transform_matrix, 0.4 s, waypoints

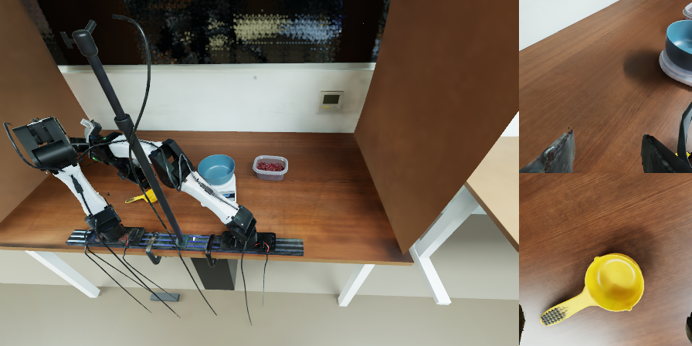R 213 207 119, 33 -4 -94, -39 -92 -10, 95. L 294 324 239, 59 -68 -43, -75 -66 1, 45. Camera -454 -335 817, 72 6 -69, 6 -100 -2
right matrix: 0.861 -0.385 0.333 0.213 -0.396 -0.918 -0.040 0.207 0.321 -0.098 -0.942 0.119; gripper: 0.095
left matrix: 0.289 -0.755 0.589 0.294 -0.320 -0.656 -0.683 0.324 0.902 0.009 -0.431 0.239; gripper: 0.045

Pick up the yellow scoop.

right matrix: 0.913 -0.233 0.334 0.212 -0.238 -0.971 -0.027 0.205 0.331 -0.055 -0.942 0.112; gripper: 0.088
left matrix: 0.285 -0.753 0.592 0.295 -0.318 -0.657 -0.683 0.324 0.904 0.006 -0.427 0.239
